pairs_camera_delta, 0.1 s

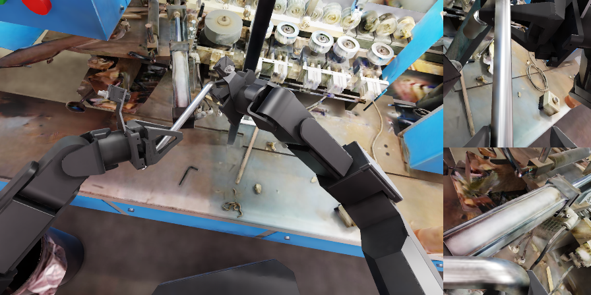R -17 -133 538, -69 -38 62, 58 -80 15, 15. L -98 -26 472, 81 -24 53, 58 27 -77, 41. Camera 766, 9 -44 -89

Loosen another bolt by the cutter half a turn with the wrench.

R: position x=+0 y=+0 z=+0 rotation rx=+0.0 ry=+0.0 rz=-0.1 grip=-15 | L: position x=+2 y=-2 z=+5 rotation rx=-2.3 ry=+4.8 rz=-2.6 grip=+1
